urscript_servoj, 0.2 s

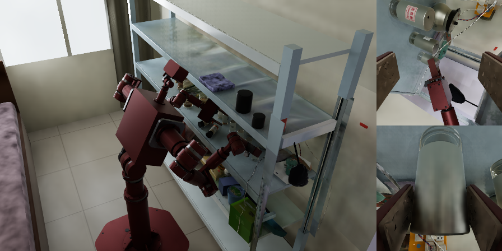R joints 157 -105 -74 -113 -7 104 154, 637 -277 64, 71 11 -70, -15 99 0, 39. L joints 8 93 -31 -108 -23 69 -137, 585 -23 155, 54 -74 -40, 46 -14 87, 63. Base. Camera -418 -1362 1245, 41 72 -56, 87 -49 0
servoj([2.7433, -1.8412, -1.2902, -1.9803, -0.1240, 1.8179, 2.6949]) # right
rq_move(119) # right
servoj([0.1403, 1.6179, -0.5434, -1.8858, -0.3992, 1.2103, -2.3835]) # left
rq_move(37) # left
set_base([0.000, 0.000, 0.0000])

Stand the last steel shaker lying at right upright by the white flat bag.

servoj([2.7437, -1.8412, -1.2904, -1.9792, -0.1236, 1.8176, 2.6951]) # right
rq_move(145) # right
servoj([0.1418, 1.6198, -0.5459, -1.8853, -0.3985, 1.2121, -2.3815]) # left
rq_move(43) # left
set_base([0.000, 0.000, -0.0004])
